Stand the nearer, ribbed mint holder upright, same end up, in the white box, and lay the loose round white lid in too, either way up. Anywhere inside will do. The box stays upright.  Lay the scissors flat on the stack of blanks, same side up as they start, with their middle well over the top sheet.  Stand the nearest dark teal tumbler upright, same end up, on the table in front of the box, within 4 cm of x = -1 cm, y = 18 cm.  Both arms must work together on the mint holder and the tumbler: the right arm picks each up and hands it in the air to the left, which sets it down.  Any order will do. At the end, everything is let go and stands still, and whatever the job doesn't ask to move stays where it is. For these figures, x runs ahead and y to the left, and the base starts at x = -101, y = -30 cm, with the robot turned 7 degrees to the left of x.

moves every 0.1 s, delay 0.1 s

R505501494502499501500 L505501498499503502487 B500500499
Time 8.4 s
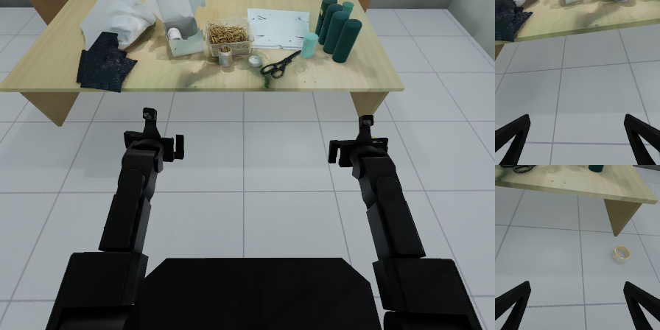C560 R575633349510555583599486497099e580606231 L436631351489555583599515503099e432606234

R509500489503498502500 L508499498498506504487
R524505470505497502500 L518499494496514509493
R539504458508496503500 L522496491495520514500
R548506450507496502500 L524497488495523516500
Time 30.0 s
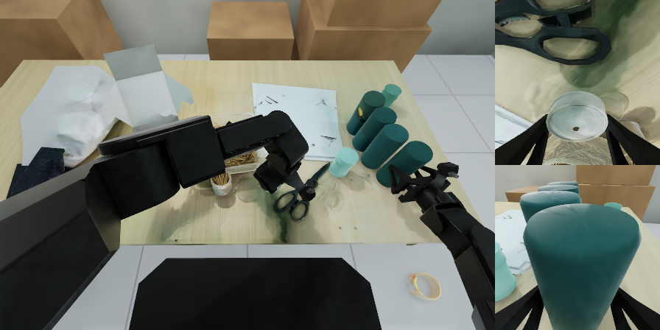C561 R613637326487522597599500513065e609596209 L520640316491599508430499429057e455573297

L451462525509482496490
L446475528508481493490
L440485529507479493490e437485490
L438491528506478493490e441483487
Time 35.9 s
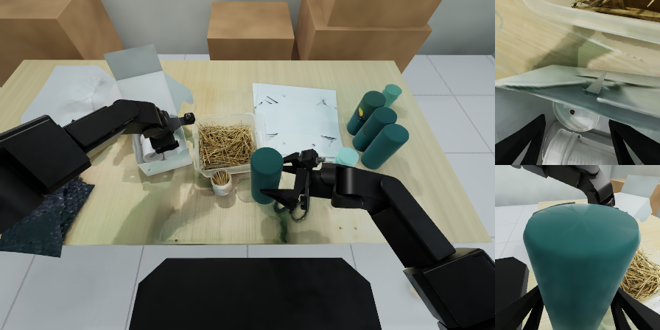C561 R512614304406524525525500597065e602601233 L441646357497594535535533413067e405566281

R498496501 L503447492502501498500
R498496500 L507446492501502497500
R498496501 L521448486500507493533e484493488
R498497501 L530447483500510491533e487494489
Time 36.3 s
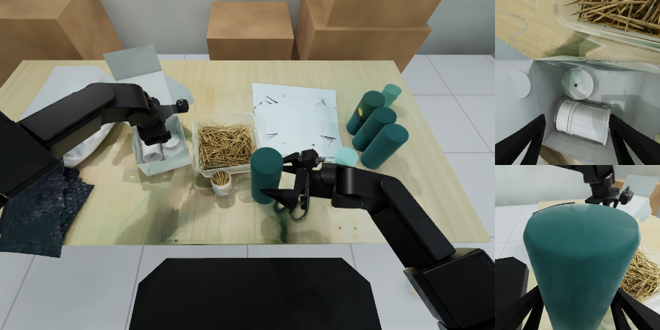C561 R512614304406524525525500597065e602601233 L441629351499594533535531412073e397562276

R498497501 L541457476498512486520
R498496500 L547471467496516484500
R498496500 L548476465495517484500
R498497501 L547475465495516484500
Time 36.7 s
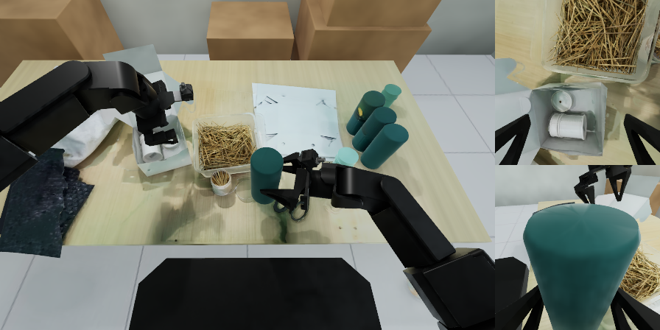C561 R512614304406524525525500597065e602601233 L457613341523594526524521405099e393560273

R498497501 L547475467495516484500
R498496501 L547475466495517483500
R498496500 L548475466495516483500
R498496501 L550475465494516483500
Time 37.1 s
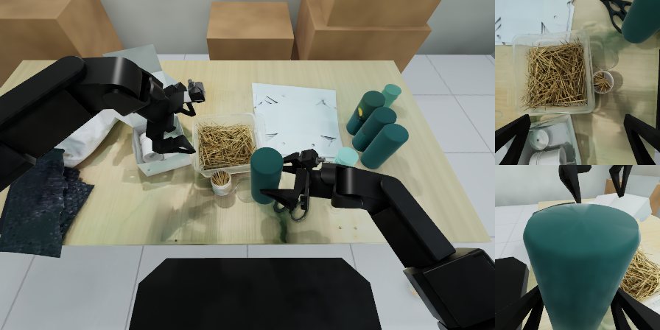C561 R512614304406524524525500597065e602601233 L474603327548587511507509401099e393560273

R498497501 L554475464494518483500
R498497501 L556475464495519483500
R498496501 L555482465495516485500
R498496500 L553488469496514487500
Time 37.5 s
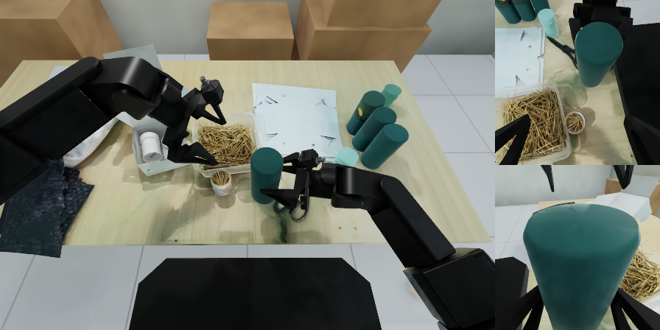C561 R512614304406524524525500597065e602601233 L492594314567574492487501401099e398563276

R498496500 L548501475497510490500e530526509
R498497501 L542513480497506494500e530529505
R498497501 L534519485497503497500
R498497501 L528516492
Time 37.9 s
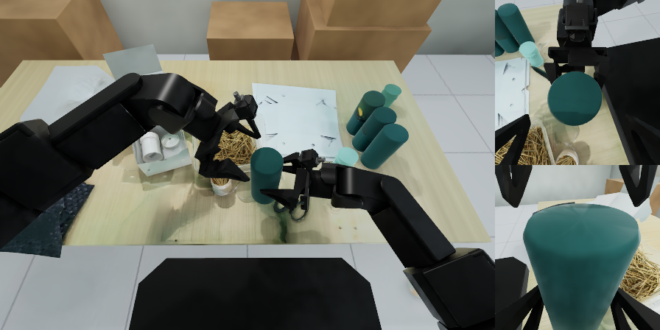C561 R512614304406524524525500597065e602601233 L508596305573566482476501403099e407571279

R498496501 L520512497
R498496500 L515509496
R498496500 L510505498
R498497501 L508503499
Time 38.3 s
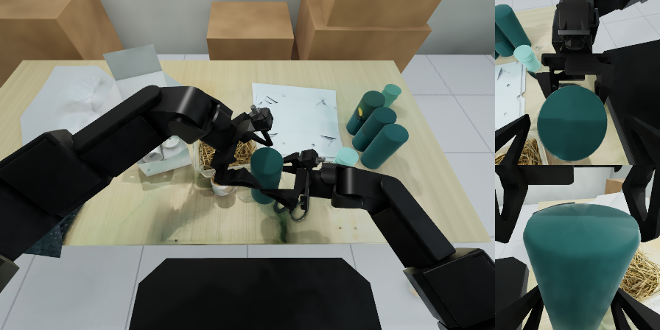C561 R512614304406524524525500597065e602601233 L513599304573565482475501403099e411575279

R498497501 L507502499
R498497501 L507502499
R498496500 L507502499
R498496500 L507502499
R498497501 L507502499
R498497501 L506502499
R498497501 L506501499
R498496501 L505501498
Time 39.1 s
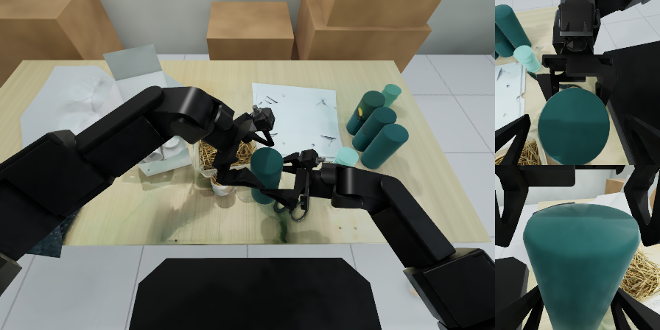C561 R512614304406524524525500597065e602601233 L514599304574565482476501403099e412576279

R498496501 L504501499
R498496500 L504501498
R498496501 L504501498
R498497501 L504501498
R498497501 L504501498
R498496500 L504501498
R498496501 L503501499
R498497500
R498497501
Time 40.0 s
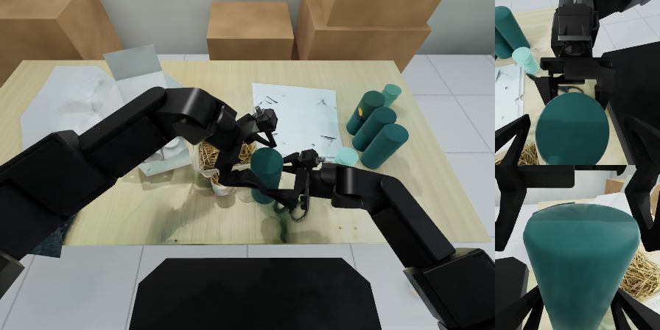C561 R512614304406524524525500597065e602601233 L514599303574565481475500403099e413576279

R498496501
R498496501
R498496501
R498496501
R498497500
R498498500
R498498500
